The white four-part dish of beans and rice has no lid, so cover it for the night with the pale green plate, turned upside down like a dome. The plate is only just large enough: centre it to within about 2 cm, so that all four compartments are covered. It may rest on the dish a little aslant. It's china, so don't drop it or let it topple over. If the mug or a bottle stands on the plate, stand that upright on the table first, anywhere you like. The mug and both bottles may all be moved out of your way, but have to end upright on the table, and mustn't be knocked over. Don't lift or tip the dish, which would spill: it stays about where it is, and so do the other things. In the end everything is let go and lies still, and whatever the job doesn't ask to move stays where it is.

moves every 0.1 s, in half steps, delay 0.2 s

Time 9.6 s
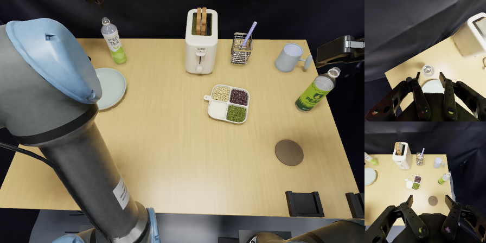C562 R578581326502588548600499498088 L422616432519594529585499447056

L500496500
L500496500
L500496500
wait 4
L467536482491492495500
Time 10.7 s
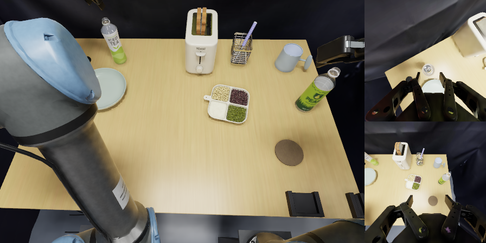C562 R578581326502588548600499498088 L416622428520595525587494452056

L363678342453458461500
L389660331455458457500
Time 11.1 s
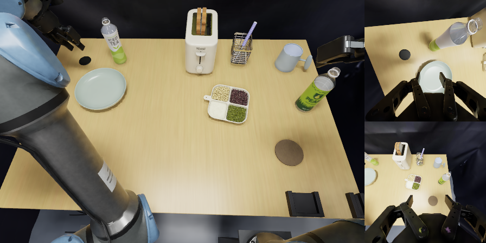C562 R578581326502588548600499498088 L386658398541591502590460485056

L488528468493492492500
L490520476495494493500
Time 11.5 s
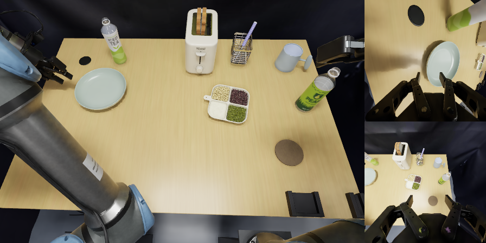C562 R578581326502588548600499498088 L380667387549587499587451497056

L503504499
L503504499
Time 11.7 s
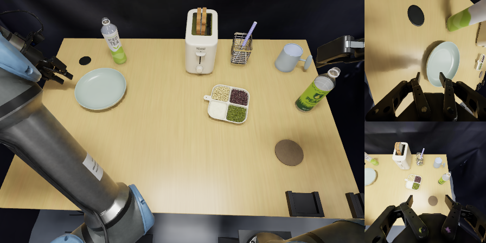C562 R578581326502588548600499498088 L381667387550587499587450497056

L501504498
hold
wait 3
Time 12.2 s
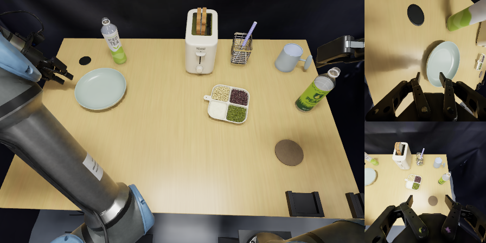C562 R578581326502588548600499498088 L381667387550587499587450497056

L505512498500500500467
L508522498500500500467
L513530498500500500468
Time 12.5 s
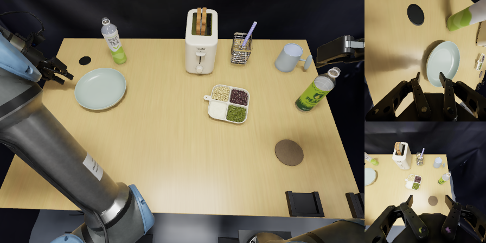C562 R578581326502588548600499498088 L381667387550587499587450497055

L512530499500500500483
L512530499
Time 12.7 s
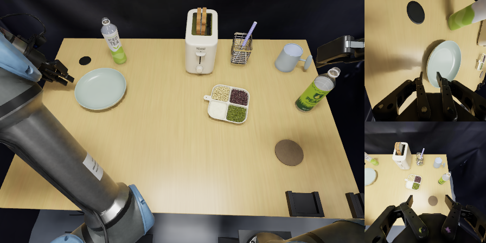C562 R578581326502588548600499498088 L382670386550587499587450497025

L512528499
L513526500
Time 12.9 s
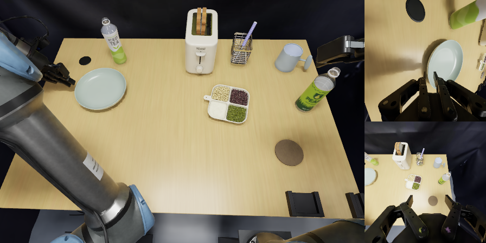C562 R578581326502588548600499498088 L383673386550587499587450497023

L513524500
L511522501
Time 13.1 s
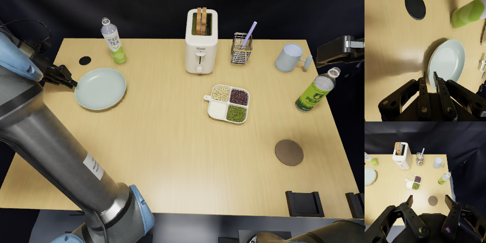C562 R578581326502588548600499498088 L384675386550587499587450497023

L506514501
L506514501
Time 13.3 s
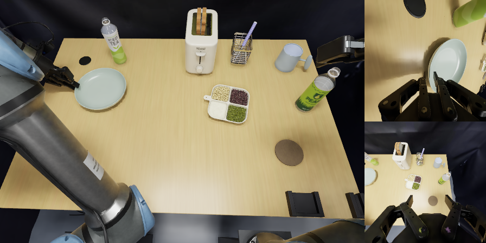C562 R578581326502588548600499498088 L385677386550587499587450497023

L509512500
L509516500
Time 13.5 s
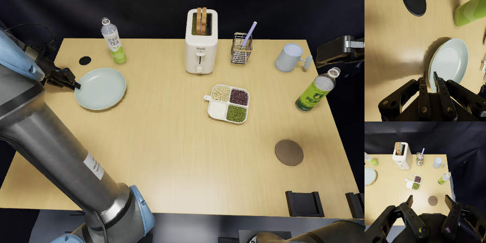C562 R578581326502588548600499498088 L385678386550587499587450497023

L506510501
L506508501
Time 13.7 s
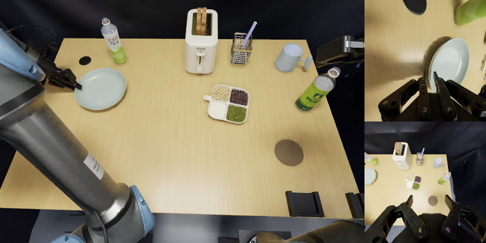C562 R578581326502588548600499498088 L386680386550587499587450497023

L506508501
L504506500500500500478
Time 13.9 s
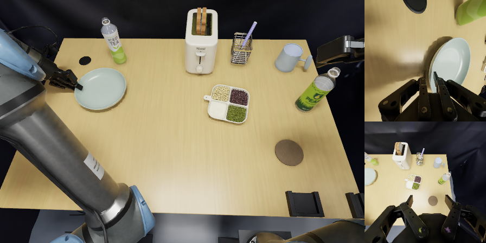C562 R578581326502588548600499498088 L386681386550587499587450497023

L502502501500500500478
L502500501500500500479
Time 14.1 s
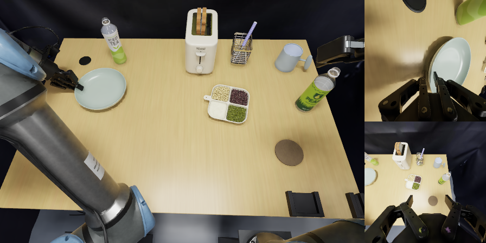C562 R578581326502588548600499498088 L387682386550587499587450497022

L502500501499500502492
L500500500499500502492
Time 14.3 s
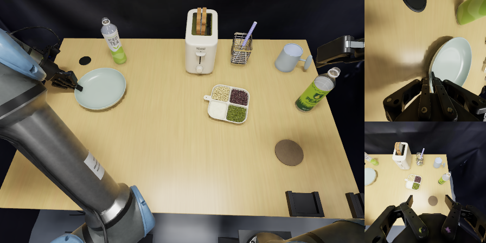C562 R578581326502588548600499498088 L387682386550587499587450497008

L500500500500500500492
hold
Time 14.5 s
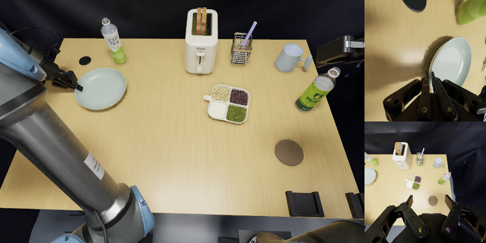C562 R578581326502588548600499498088 L387682386550587499587450497008

hold
hold
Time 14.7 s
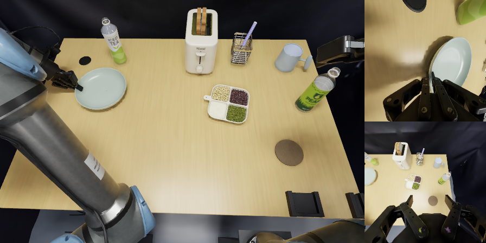C562 R578581326502588548600499498088 L387681386550587499587450497008

hold
L500480500
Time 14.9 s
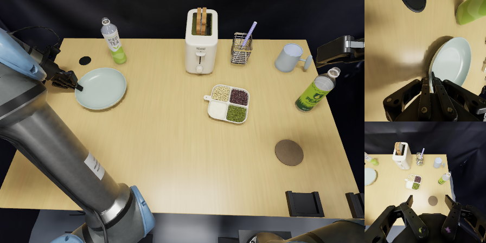C562 R578581326502588548600499498088 L387681386550587499587450497008

L500460500
L499462502
L496478503
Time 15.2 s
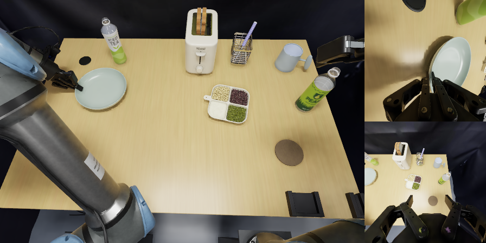C562 R578581326502588548600499498088 L387679386550587498586450497008

L497494501
L499494502
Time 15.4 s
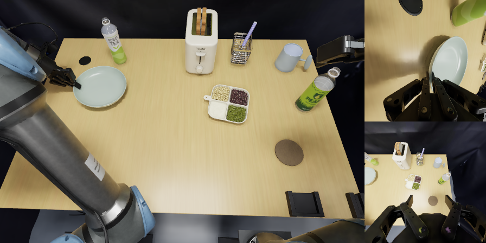C562 R578581326502588548600499498088 L387677386550587498587450497007

L499494502
L499496502
hold
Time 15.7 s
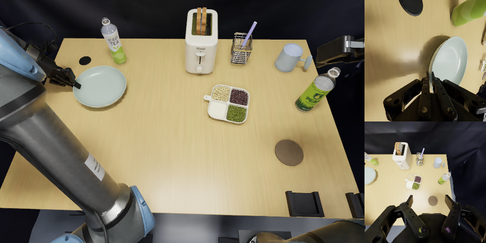C562 R578581326502588548600499498088 L387677386550587498587450497007

hold
hold
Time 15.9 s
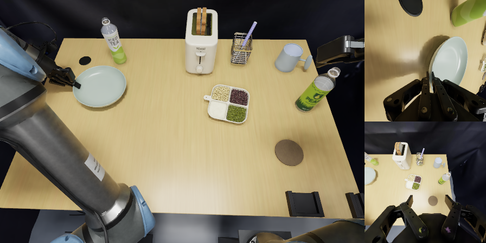C562 R578581326502588548600499498088 L387677386550587499587450497007

L535476485500510513493
L572452468502522526493
L601434457504530534493
L598434458505532532493
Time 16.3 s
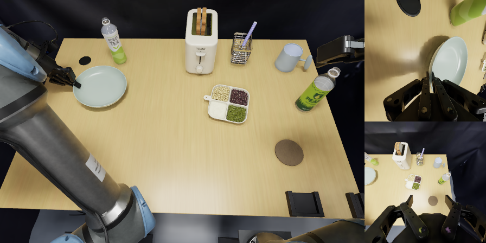C562 R578581326502588548600499498088 L390674385546589497589454494007

L597434459505530532493
L595434458507532533493
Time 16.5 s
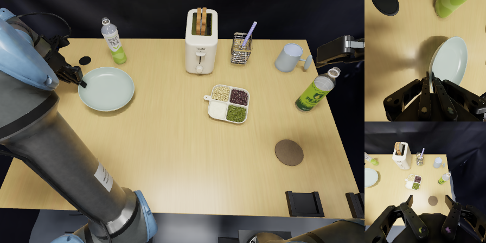C562 R578581326502588548600499498088 L399668381536593495592464485007

L593436459510530533493
L592436461512532532493
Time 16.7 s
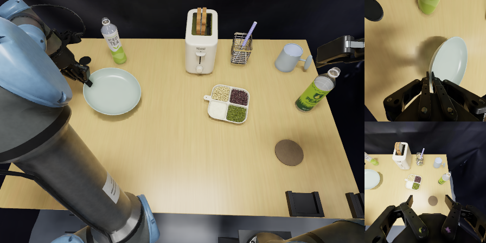C562 R578581326502588548600499498088 L408662377525596493593474475007

L589438462513530530493
L588438464515532531493
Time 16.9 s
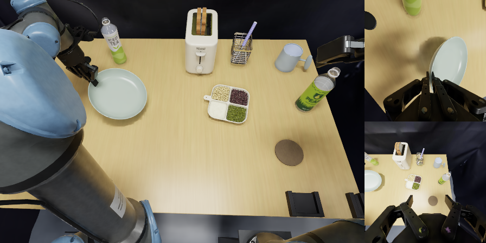C562 R578581326502588548600499498088 L418654373512599495592487463007

L585440464516530529493
L587440465516532529493
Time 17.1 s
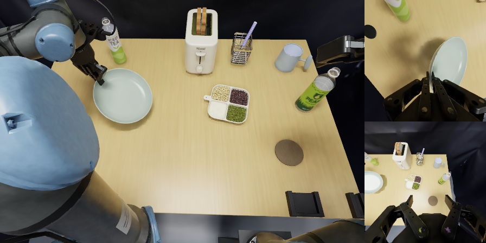C562 R578581326502588548600499498088 L426649369503600499589497454007

L584442466519530528493
L582442467520532527493
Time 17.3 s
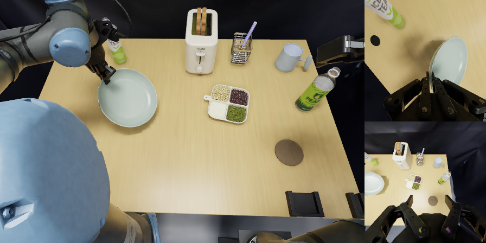C562 R578581326502588548600499498088 L432644367496600503585505447007

L579444468522530526493
L578444469522532526493
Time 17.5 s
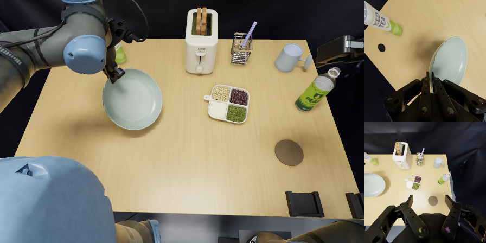C562 R578581326502588548600499498088 L442637363485598512577519439007

L575450470523530524493
L573450471524532522493
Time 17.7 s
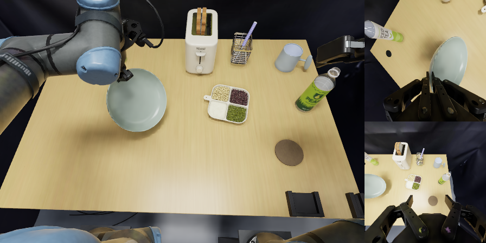C562 R578581326502588548600499498088 L449632361479596521568529433007

L567454473525532521493
L563454475527532521493
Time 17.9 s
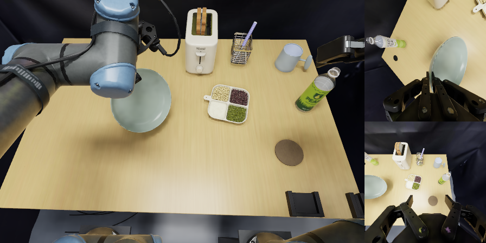C562 R578581326502588548600499498088 L454629359476593528561537430007

L555462478528530520493
L552464480529530518493
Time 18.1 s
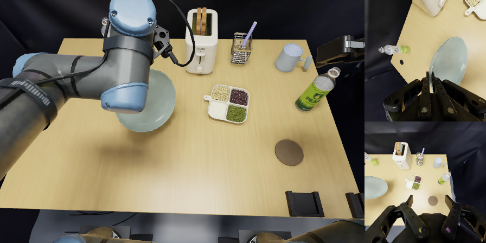C562 R578581326502588548600499498088 L460624356473589538551546428007

L529480488518520510493
L514492496507508504493
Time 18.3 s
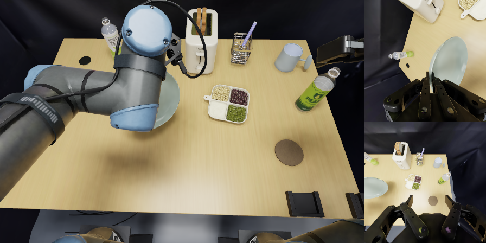C562 R578581326502588548600499498088 L465620354472583548541556428007

hold
hold
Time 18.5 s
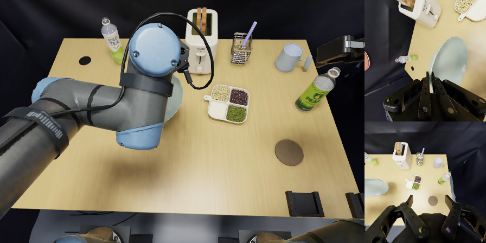C562 R578581326502588548600499498088 L468618353473579555535561429007

hold
hold
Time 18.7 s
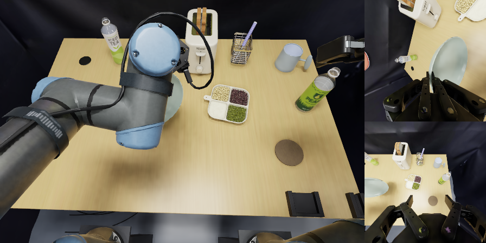C562 R578581326502588548600499498088 L468618353473579554535561429007

L503502504502502501493
L511500513504504500493
L524500527506508501493
L537500541509512500493
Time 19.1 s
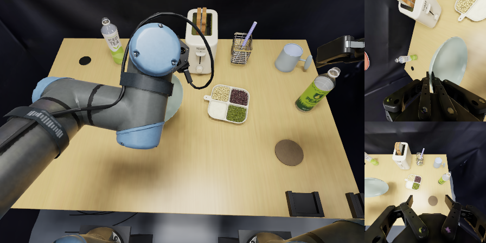C562 R578581326502588548600499498088 L468618354473579556535562429007

L553496554515516501493
L564496562520520502493
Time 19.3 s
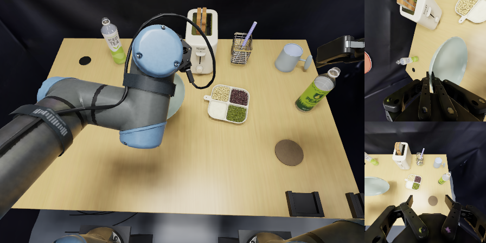C562 R578581326502588548600499498088 L470618356474578557533563430007

L577498567521522503493
L585500569521526503493
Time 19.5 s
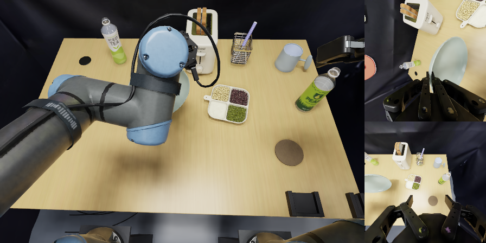C562 R578581326502588548600499498088 L477618363478574564528568432007

L598500567524528502493
L604502563527528501493
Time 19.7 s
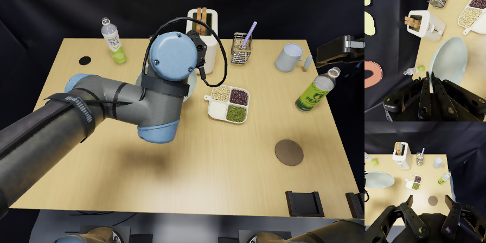C562 R578581326502588548600499498088 L482618368481570569524571434007

L611504556530528503493
L613506548530528503493
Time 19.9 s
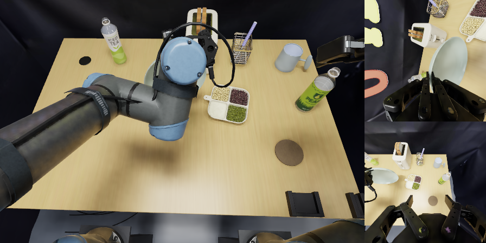C562 R578581326502588548600499498088 L493618375489563577516578439007

L614508537530528503493
L613512527530526503493
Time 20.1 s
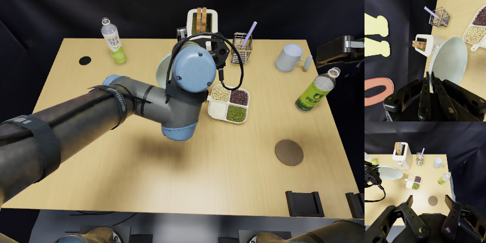C562 R578581326502588548600499498088 L504618380495555584510584446007

L612514515530526503493
L607516504530524503493
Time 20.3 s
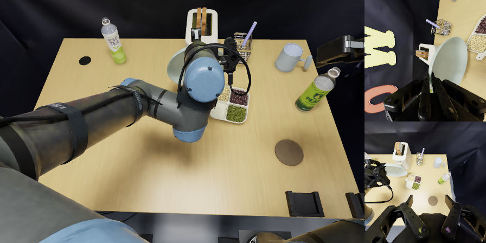C562 R578581326502588548600499498088 L511619382501549587507587452007

L597518493529522502493
L588520484529520502493
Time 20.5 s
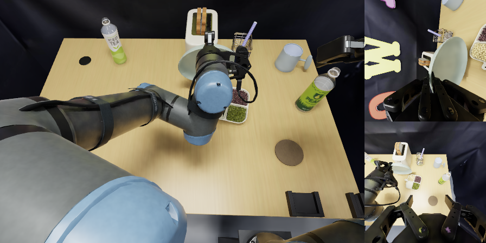C562 R578581326502588548600499498088 L524620383509538592502592462007

L578520478527518501493
L570518476522516501493
